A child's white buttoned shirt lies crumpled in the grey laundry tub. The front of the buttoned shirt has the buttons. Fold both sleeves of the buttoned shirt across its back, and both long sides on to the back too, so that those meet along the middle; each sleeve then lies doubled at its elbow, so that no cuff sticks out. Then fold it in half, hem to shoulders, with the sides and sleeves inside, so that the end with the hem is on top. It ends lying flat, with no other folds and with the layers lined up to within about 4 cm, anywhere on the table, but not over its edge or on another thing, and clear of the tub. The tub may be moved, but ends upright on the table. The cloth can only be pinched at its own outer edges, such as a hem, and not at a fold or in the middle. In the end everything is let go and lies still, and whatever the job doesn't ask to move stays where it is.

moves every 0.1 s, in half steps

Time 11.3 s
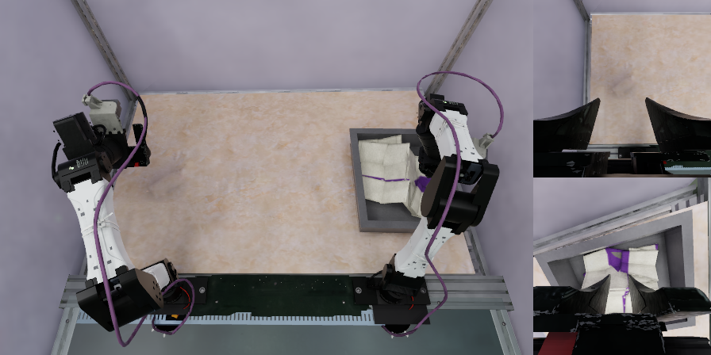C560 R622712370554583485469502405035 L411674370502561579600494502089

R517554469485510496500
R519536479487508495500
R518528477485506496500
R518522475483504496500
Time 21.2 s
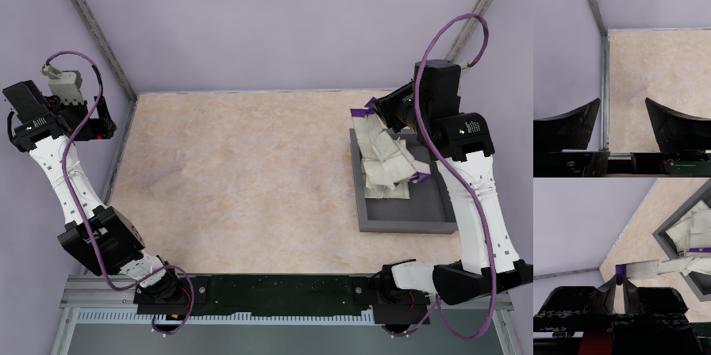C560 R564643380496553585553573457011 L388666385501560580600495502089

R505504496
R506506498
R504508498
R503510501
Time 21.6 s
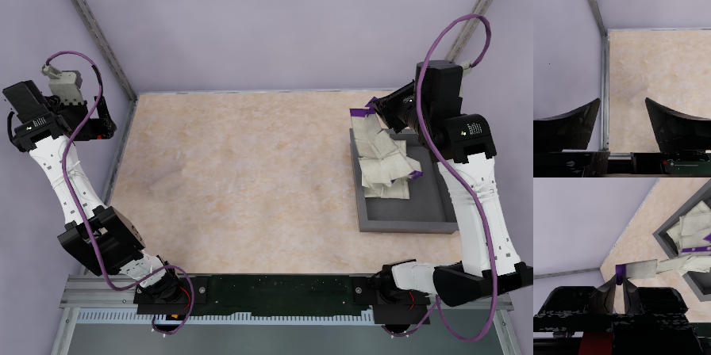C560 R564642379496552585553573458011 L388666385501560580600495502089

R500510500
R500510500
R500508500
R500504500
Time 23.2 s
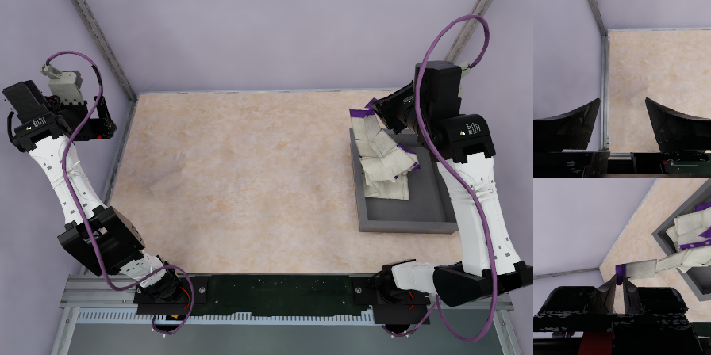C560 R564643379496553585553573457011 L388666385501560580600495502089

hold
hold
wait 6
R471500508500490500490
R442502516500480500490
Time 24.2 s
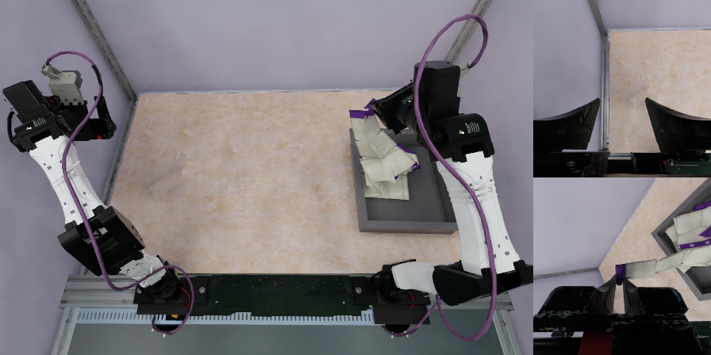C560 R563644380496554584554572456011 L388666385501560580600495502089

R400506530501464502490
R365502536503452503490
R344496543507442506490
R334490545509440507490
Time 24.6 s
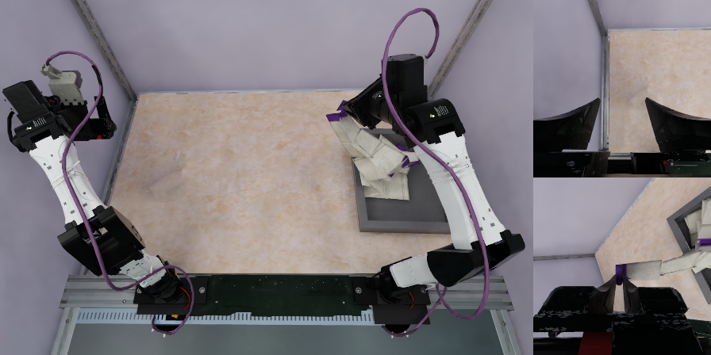C560 R546650385479559578563569465011 L388666385501560580600495502089

R332492544512438508490
R330498540512438508490
R331510533512440508490
R333516532513442510490
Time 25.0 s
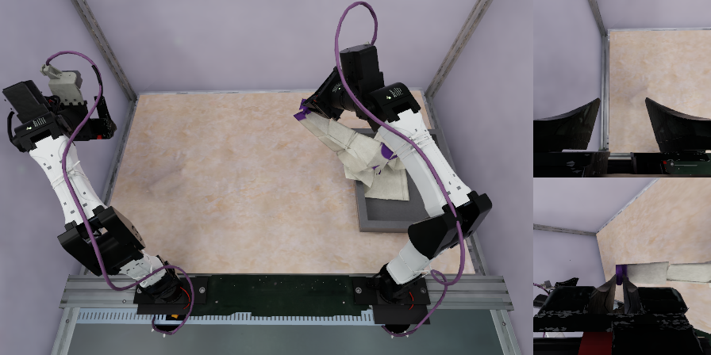C560 R522656393458560568570569482011 L388666385501560580600495502089

R333522526512442508490
R334522523513442510490
R338524508515446509490
R340528492515448509490
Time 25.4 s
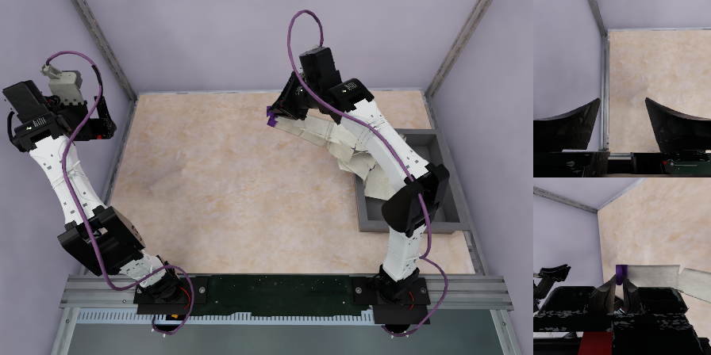C560 R500667397443561555573569498011 L388666385501560580600495502089

R344532467516450506490
R348534454516454506490
R352540444516456506490
R352546439516458506490
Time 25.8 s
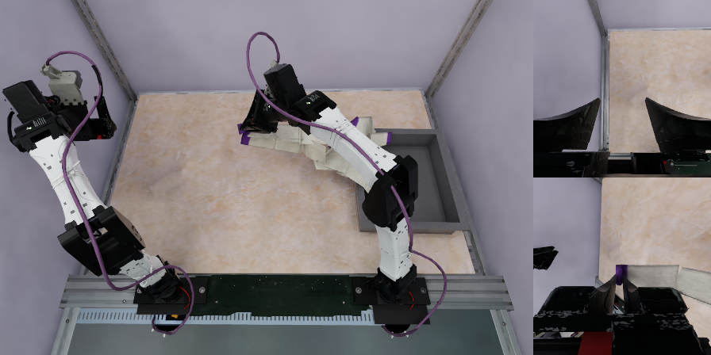C560 R482677392435561545573567513011 L388666385501560580600495502089

R358560439514462503490
R360574438511462500490
R362578437511464500490
R362570437512464502490
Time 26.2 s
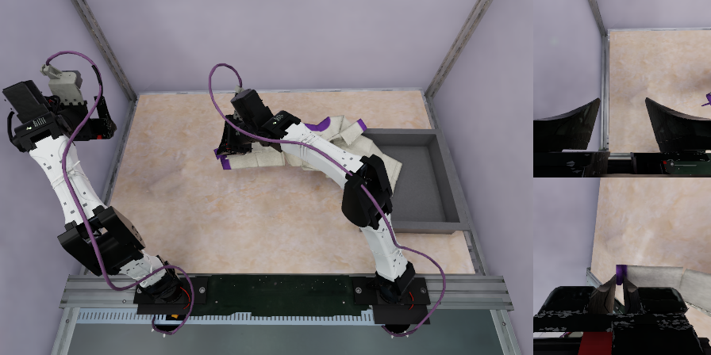C560 R461695382431565532572563528011 L388666385501560580600495502089

R367550433517462504490
R377538427520460502490
R398532415525456498490
R417532407528454494490
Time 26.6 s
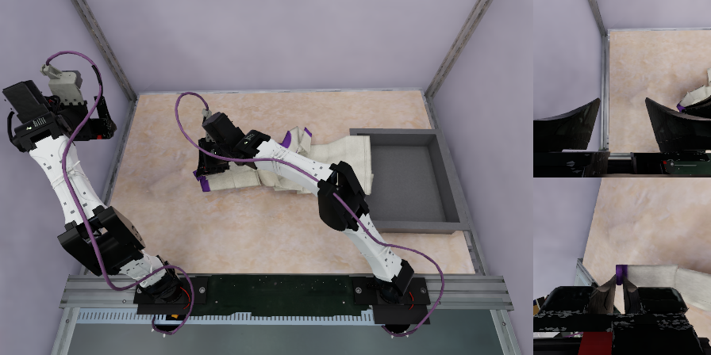C560 R445706370429567522568558545011 L388666385501560580600495502089

R433536400532450488490
R442538396536450487490
R448542394537448484490
R454548393537450480490
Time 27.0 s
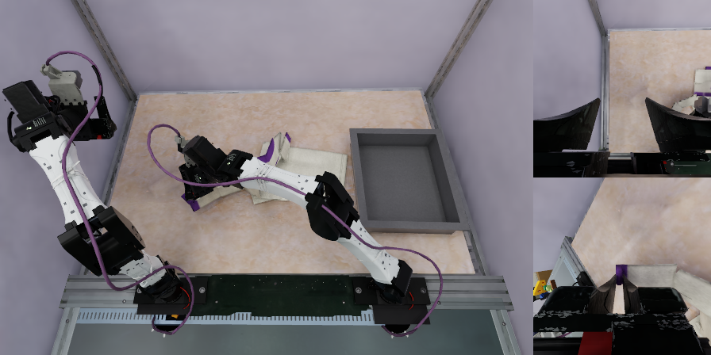C560 R437713354429569514557545569011 L388666385501560580600495502089

R458556392538450477490
R461560393537450475490
R468554400534454477490
R472548410533458480490
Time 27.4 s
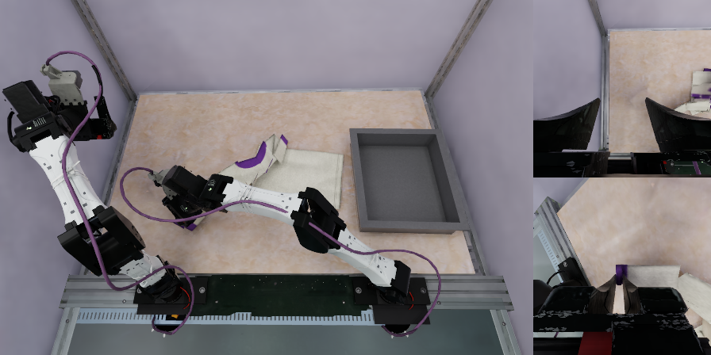C560 R431722339434575509542527587011 L388666385501560580600495502089

R482534432525468483490
R489524450520476487490
R494512472512484493490
R499504483507492495490
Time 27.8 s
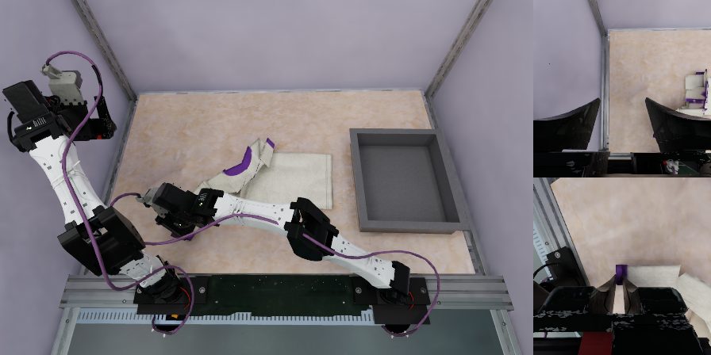C560 R429726332438578508532516593011 L388666385501560580600495502089

R499500487503496497490
R497500488
R496500486
R498502486
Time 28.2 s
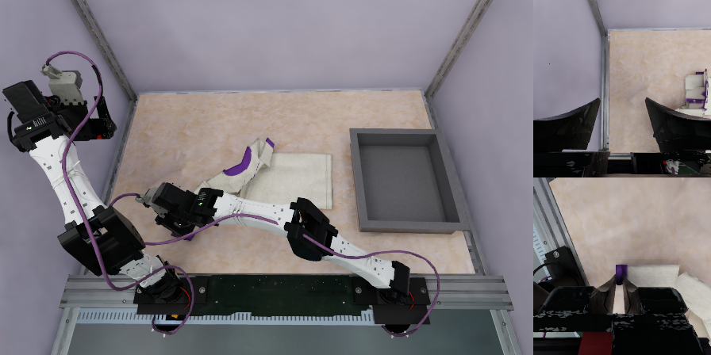C560 R429726332438578508532515593011 L388666385501560580600495502089

R498502486
R497500488
R498500490
R498500494
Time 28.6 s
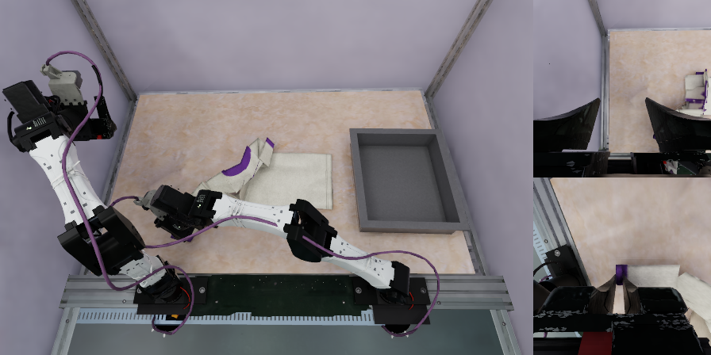C560 R429726331439579508531515594011 L388666385501560580600495502089

hold
hold
hold
hold
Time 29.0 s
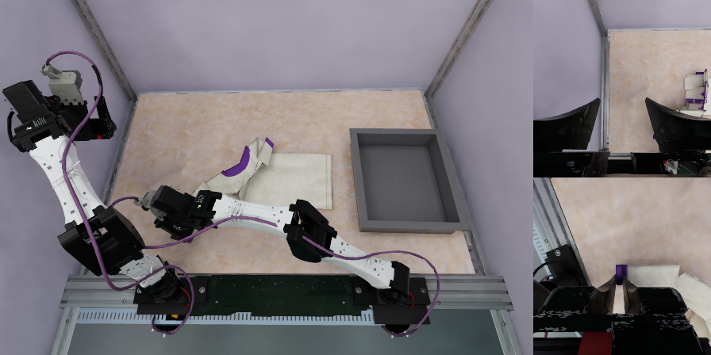C560 R429726330439579508531515594011 L388666385501560580600495502089

hold
hold
hold
hold
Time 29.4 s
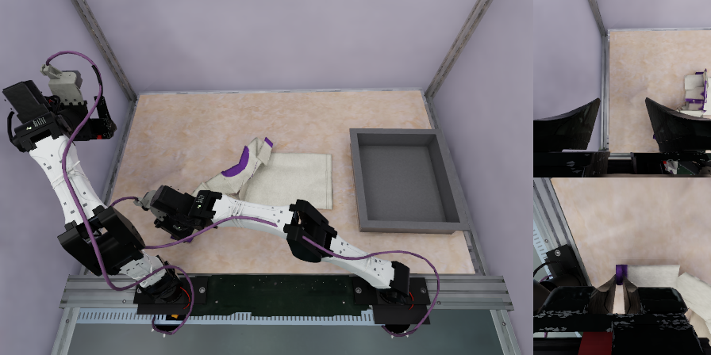C560 R429726330439579508531515594011 L388666385501560580600495502089

hold
hold
hold
hold
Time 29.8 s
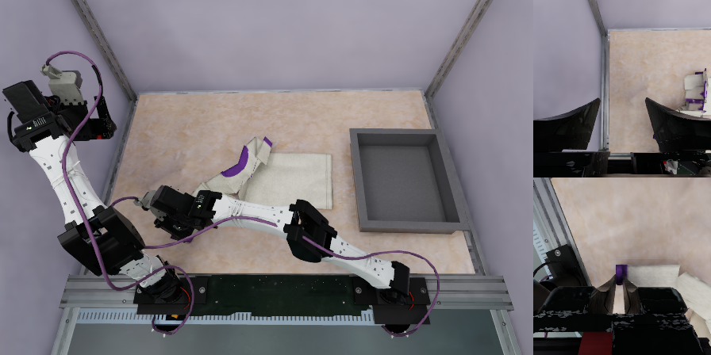C560 R429726330439579508531515594011 L388666385501560580600495502089

hold
hold
hold
hold
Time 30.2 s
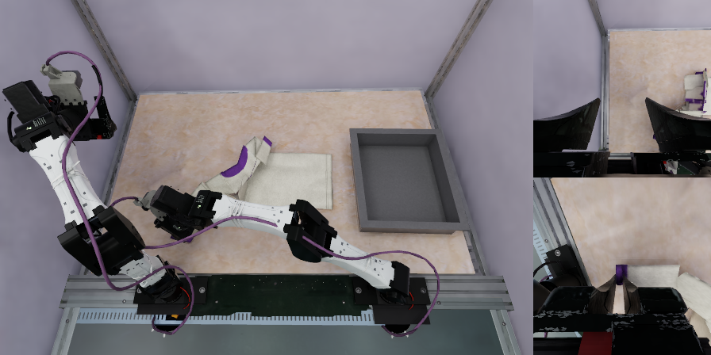C560 R429726330439579508531515594011 L388666385501560580600495502089

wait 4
R514498487502496499490
R528498475504492498490
R552492454505488496490
R568470436506482493490
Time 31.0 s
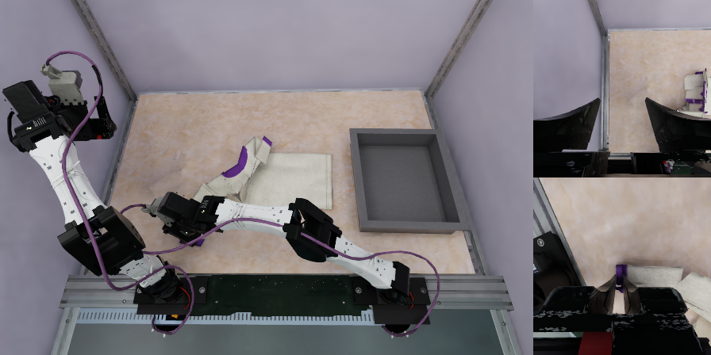C560 R435733328444582507530513594011 L388666385501560580600495502089

R562440428507476501490
R562436426508472503490
R565438429506468504490
R570442431503464503490
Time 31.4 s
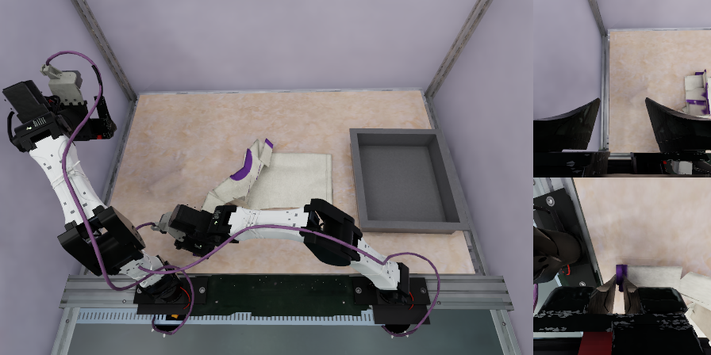C560 R447729317446584502519509598011 L388666385501560580600495502089

R575446431500458500490 L512504502498504501500
R579448429497454497490 L522508501497506503500
R582450428496452495490 L553518506492516508492
R591456424495450493490 L579528507488524512492
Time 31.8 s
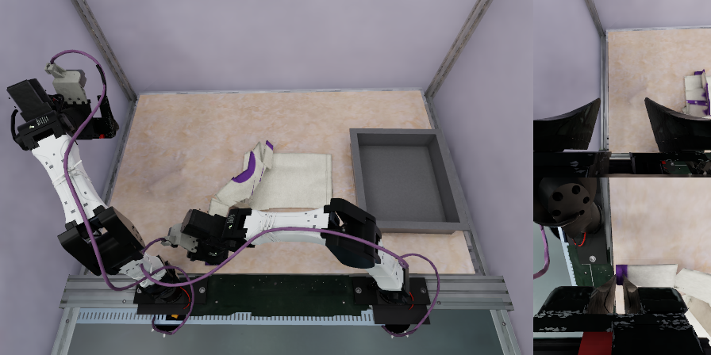C560 R457724309448585493501509600011 L391666387503560580600496498084

R601462420493448490490 L612542508481534517486
R604466418495448489490 L632552502476538521492
R608470421495448489490 L639556495473542524486
R610474422496448486490 L639558490473542524491
